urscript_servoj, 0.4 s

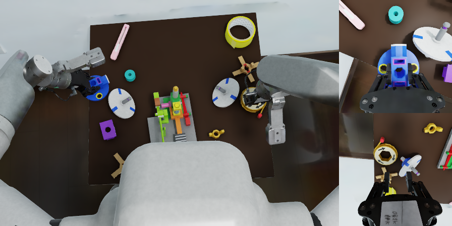R joints 96 51 -128 -107 -37 -31 47, 360 -226 193, 9 -1 -100, -15 99 -2, 29. L joints -43 44 70 -63 -24 17 -45, 465 242 84, 20 -45 -87, -90 -43 1, 26. Camera 10 23 1291, 28 -1 -96, -3 -100 0
servoj([1.6711, 0.8930, -2.2273, -1.8612, -0.6473, -0.5445, 0.8248]) # right
rq_move(149) # right
servoj([-0.7527, 0.7736, 1.2177, -1.0939, -0.4107, 0.2975, -0.7917]) # left
rq_move(160) # left

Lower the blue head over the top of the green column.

rq_move(147) # right
servoj([-0.7981, 1.0645, 1.1767, -1.4944, -0.4487, 0.4173, -0.8853]) # left
rq_move(212) # left
